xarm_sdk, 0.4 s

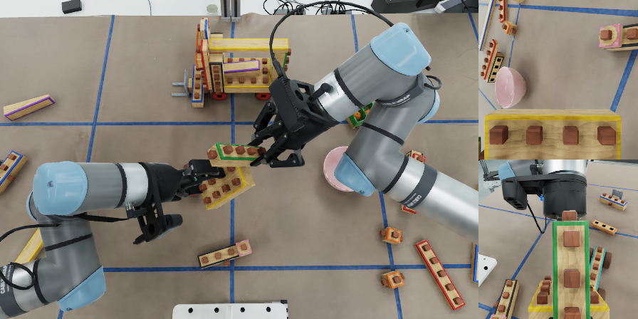R 407 -54 237, -23 67 -71, 95 32 -1, 32. L 377 36 159, 23 -67 -71, -24 67 -71, 78. Camera 186 -21 805, 35 -1 -94, -2 -100 0
right.set_servo_cartesian([407.3, -53.9, 237.2, -179.2, -45.0, 107.9])
right.set_gripper_position(312)
left.set_servo_cartesian([376.7, 35.7, 159.2, -135.1, -0.3, -160.9])
left.set_gripper_position(753)

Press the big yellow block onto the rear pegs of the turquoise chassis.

right.set_servo_cartesian([406.3, -52.9, 235.1, -178.7, -45.0, 107.7])
right.set_gripper_position(0)
left.set_servo_cartesian([376.7, 35.6, 159.1, -135.1, -0.3, -160.9])
left.set_gripper_position(366)
